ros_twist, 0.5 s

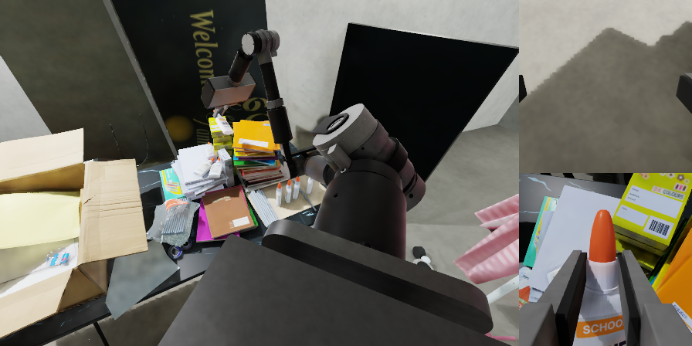R 546 -711 330, 52 -15 -84, -45 -89 -12, 15. L 648 408 -288, 75 -1 -66, 0 -100 2, 82. Base. Head -66 41. Camera 97 -70 741, 31 -68 -66, -91 -41 0

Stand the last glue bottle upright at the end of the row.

right_twist: {linear: {x: -0.016, y: -0.012, z: 0.013}, angular: {x: 0.02, y: -0.05, z: 0.02}}
right_gripper: {position: 0.000}
left_twist: {linear: {x: 0.000, y: 0.000, z: 0.000}, angular: {x: 0.00, y: 0.00, z: 0.00}}
left_gripper: {position: 0.082}
cmd_vel: {linear: {x: 0.000, y: 0.000}, angular: {z: -0.002}}
head: {pan: 0.00, tilt: 0.00}
